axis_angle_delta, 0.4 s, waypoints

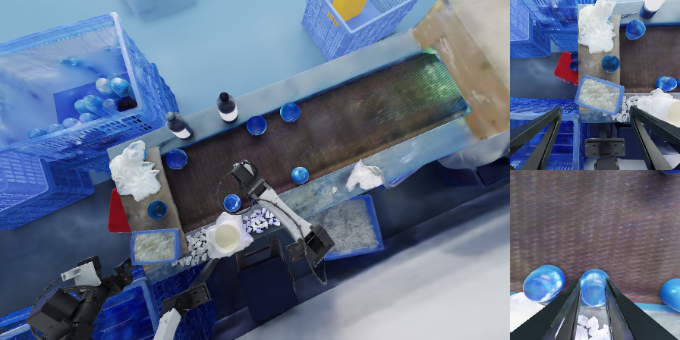R 390 -163 115, 27 3 -96, 12 -99 0, 34. L 272 351 337, 49 1 -87, -1 -100 -1, 95. Camera 293 -151 1026, 14 -6 -99, -38 -92 0

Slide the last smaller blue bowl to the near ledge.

right position: -4.7 -6.8 8.5; rotation: 0.10 -0.85 -0.52 4.1; gripper: 5.6
left position: 0.0 0.0 0.0; rotation: -0.44 0.63 -0.65 0.5; gripper: 9.6
